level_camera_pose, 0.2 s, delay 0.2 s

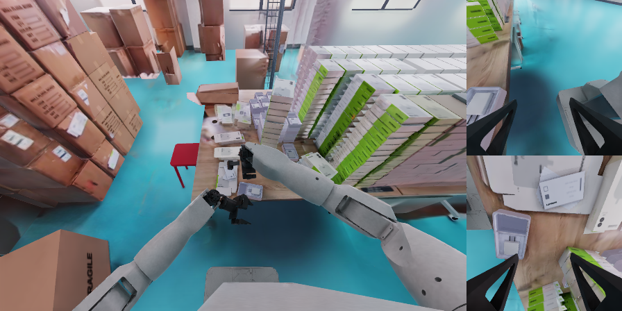R 79 687 438, 6 99 16, -6 -16 99, 90. L 80 737 222, 84 50 -18, -21 0 -98, 89. Base. Head 0 52. Camera 804, 0 78 62, 100 0 0
R520672359506599516494484599090 L520684305584550482479500402089 B500500500 E500500

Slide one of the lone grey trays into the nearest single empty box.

R520672359506598516494484599089 B519508500
